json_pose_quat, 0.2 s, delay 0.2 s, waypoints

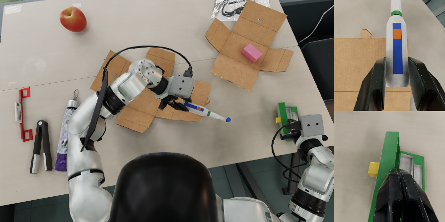R 239 -383 67, 79 -3 -61, 12 -97 20, 0. L 272 -56 125, -25 -70 -67, -94 34 0, 24. Camera 76 3 671, 31 0 -95, 0 -100 0
{"right": {"position": [0.239, -0.383, 0.067], "rotation": [0.064, 0.893, 0.101, 0.435], "gripper": 0.000}, "left": {"position": [0.272, -0.056, 0.125], "rotation": [0.332, 0.525, -0.747, 0.235], "gripper": 0.024}}

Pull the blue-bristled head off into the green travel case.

{"right": {"position": [0.240, -0.380, 0.070], "rotation": [0.063, 0.890, 0.102, 0.439]}, "left": {"rotation": [0.331, 0.528, -0.746, 0.234], "gripper": 0.009}}
